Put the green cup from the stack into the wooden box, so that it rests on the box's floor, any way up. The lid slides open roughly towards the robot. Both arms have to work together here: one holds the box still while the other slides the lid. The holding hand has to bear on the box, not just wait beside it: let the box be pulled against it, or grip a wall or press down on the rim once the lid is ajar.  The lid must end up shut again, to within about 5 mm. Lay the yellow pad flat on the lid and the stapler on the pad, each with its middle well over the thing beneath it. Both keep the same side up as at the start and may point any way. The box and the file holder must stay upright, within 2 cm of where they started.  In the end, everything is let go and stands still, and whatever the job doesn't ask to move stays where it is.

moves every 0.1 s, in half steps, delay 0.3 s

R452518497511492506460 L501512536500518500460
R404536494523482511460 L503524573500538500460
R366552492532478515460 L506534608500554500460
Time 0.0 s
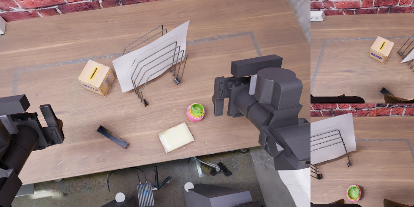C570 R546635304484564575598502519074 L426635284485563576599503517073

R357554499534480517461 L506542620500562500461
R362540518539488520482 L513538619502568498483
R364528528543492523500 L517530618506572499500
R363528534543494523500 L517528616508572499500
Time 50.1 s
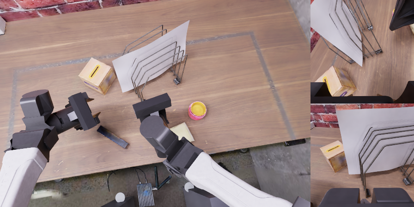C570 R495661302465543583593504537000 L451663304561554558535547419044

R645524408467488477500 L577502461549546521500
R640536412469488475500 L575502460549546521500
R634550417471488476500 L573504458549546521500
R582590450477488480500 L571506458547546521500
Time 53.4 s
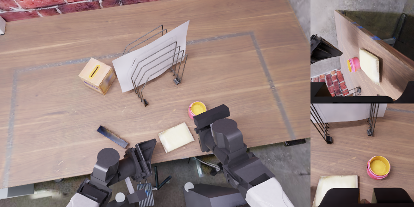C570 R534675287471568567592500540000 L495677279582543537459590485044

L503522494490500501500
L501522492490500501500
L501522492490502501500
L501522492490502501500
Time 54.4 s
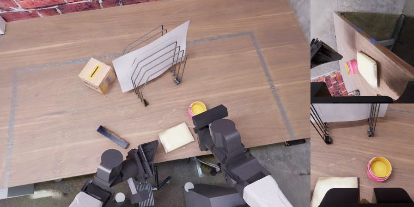C570 R533681289471569566592500540000 L498683277582545534458589484044

R482514524511498506500 L520518517501494496500
R485518516508498503500 L522522515
R491522509 L526524514
R493520505 L528528514494498501500
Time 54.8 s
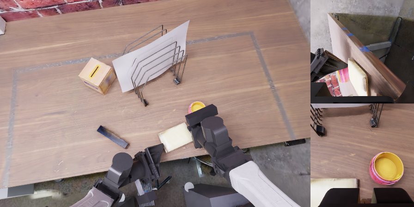C570 R531689292470568567591500541000 L502688277582545536458589484043

R495512503 L529528512490498502500
R495508503 L529528512490498502500
R496506501 L527530510488498502500
R496508497 L527530510488498502500
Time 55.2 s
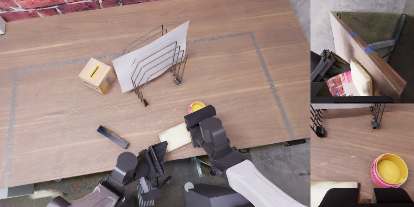C570 R531692293470567567591500541000 L506688280582542538460590487043

R498510498 L527530510488498502500
R498510498 L529530508487498504500
R498510498 L529530508487498504500
R497510495 L527530506487500504500
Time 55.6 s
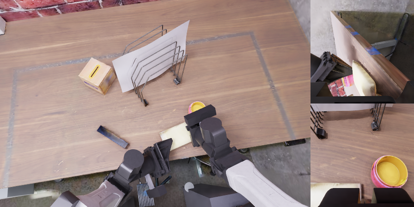C570 R530691294469566568591499541000 L510688282583542538460591486042

R497510495 L518530503489500504500
R497508495 L510530499489498504500
R498508498 L507526497490498502466
R498508498 L507520497490500501466
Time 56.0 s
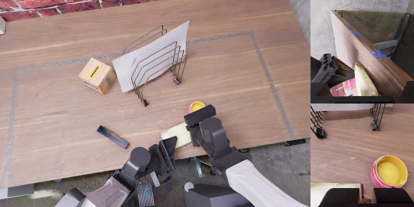C570 R530691294470567568591499542000 L514688283582542538460591486042

R498506498 L508512499492500497479
R498504498 L508508499492500497491
R498504498 L510502499493500495492
R496504497 L510498498493500493492
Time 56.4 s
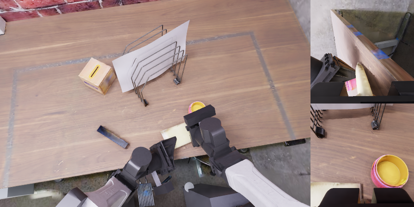C570 R530692294470567568591499542000 L514688284582542538460591486018

R500496498 L512490500495502491493
R502486500 L512486500496502489490
R508460497 L512486498495502491490
R513436496 L512486498497502492490
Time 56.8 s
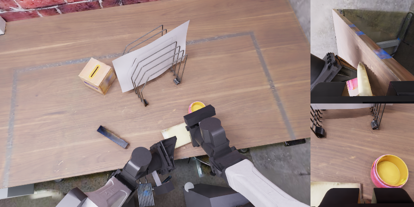C570 R531692294470567568591499541000 L514687284583540539462591486017

R513406482 L510478499497502493490
R519392470 L510470501
R552394449496512499500 L510442501
R584404436490524497500 L508424501
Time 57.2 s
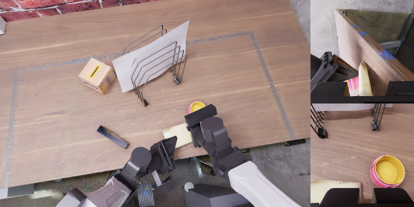C570 R531687293469567568591499542000 L515686284584539539464592485016

R608420429484534496500 L506412503
R613432430482536495500 L503412505494502499490
R579466443481526495500 L467434503490490502490
R543494456481514495500 L429456500485476506490
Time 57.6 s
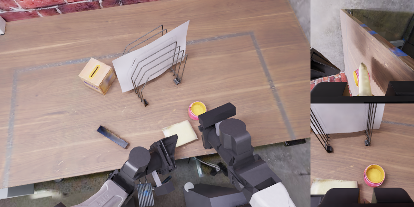C570 R539665289472561575594499535000 L515674285585536540466593488016

R515512468482504497500 L380478504482458510490
R507512477486502498500 L349494510482446512490
R506502487492502499500 L334512516480442511490
R505498491 L331518520480442511490
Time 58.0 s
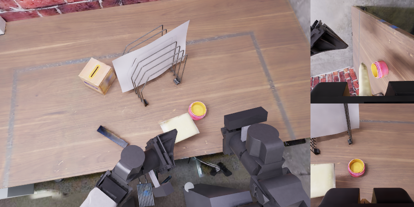C570 R549660284482564575597499524000 L511659285583533545469594489016

R505496493 L336516528480442509490
R505496495 L340510531483444506490
R503496494 L346506542485448504490
R503494494 L351498553488450500490
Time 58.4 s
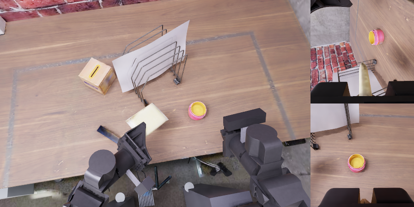C570 R549661282482566573597500524000 L482653290563536569472593478016

R505494495 L362486573494452497490
R505496495 L371476590499454494490
R505494495 L391484611499456492490
R503494496 L402484627504456488490
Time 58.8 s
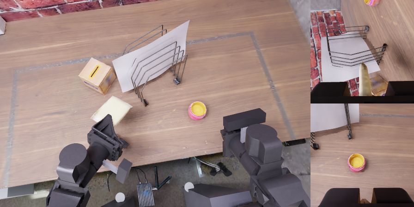C570 R549661282482567572597500524000 L456652297540540583478592467016

R505494497 L438492618505468491490
R505494497 L465500600507480491490
R505494497 L484502566507490493490
R503494494 L493502547507494495490
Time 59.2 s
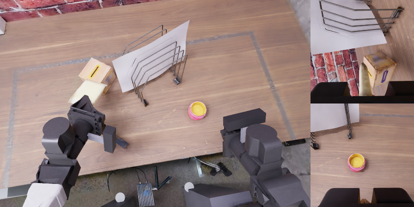C570 R549661282482567572597500524000 L440652315522541589488591461015

R503494496 L496496530507496495490
R503494496 L496490524507496497490
R502492498 L497488520505498497490
R504492499 L497490520
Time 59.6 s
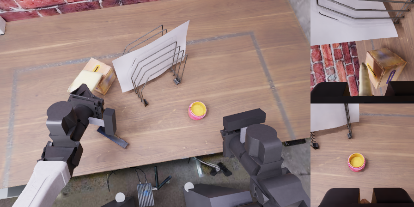C570 R549661282482567572597500524000 L439655321519540590490592461015

R504492499 L497492518
R502492498 L498496516
R502492498 L498498516
R502492498 L498498516
